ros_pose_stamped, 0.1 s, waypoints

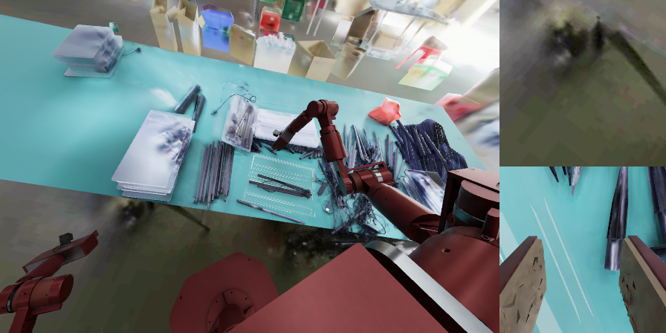R 603 -471 99, 25 13 -96, 51 -86 1, 29. L 550 395 -26, 61 -1 -79, 0 -100 2, 74. Base. Head -28 60. Camera 218 -37 742, 42 -34 -84, -44 -89 13
right_pose: {position: {x: 0.6025, y: -0.4714, z: 0.0995}, orientation: {x: -0.955, y: -0.260, z: -0.137, w: 0.030}}
right_gripper: {position: 0.0294}
left_pose: {position: {x: 0.5498, y: 0.3946, z: -0.0259}, orientation: {x: 0.947, y: 0.005, z: 0.321, w: 0.009}}
left_gripper: {position: 0.0740}
base: {forward: 0.0000, left: 0.0000, turn_left: 0.000}
head: {pan: -0.490, tilt: 1.048}

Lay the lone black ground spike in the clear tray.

right_pose: {position: {x: 0.6358, y: -0.4774, z: 0.1073}, orientation: {x: -0.960, y: -0.228, z: -0.160, w: 0.037}}
right_gripper: {position: 0.0232}
left_pose: {position: {x: 0.5502, y: 0.3950, z: -0.0254}, orientation: {x: 0.947, y: 0.005, z: 0.322, w: 0.008}}
base: {forward: -0.0001, left: 0.0000, turn_left: 0.001}
head: {pan: -0.481, tilt: 1.045}
